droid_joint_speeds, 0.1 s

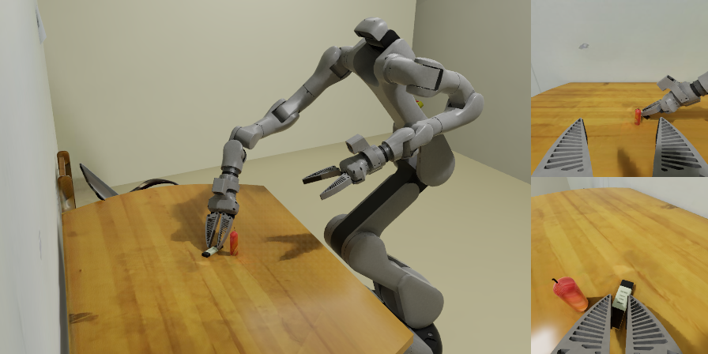R joints -8 -14 -55 -72 27 -44 18, 633 129 24, 40 57 -72, 82 -57 1, 24. L joints 126 -18 -6 -163 4 16 -20, 342 256 227, 94 -1 -35, -1 -100 2, 119. Camera 1023 1686 839, -32 -88 -34, -94 34 0

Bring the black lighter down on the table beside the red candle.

[0.14, 0.07, -0.04, 0.12, -0.02, 0.01, 0.16, 0.90, 0.00, 0.00, 0.00, 0.00, 0.00, 0.00, 0.00, 0.01]
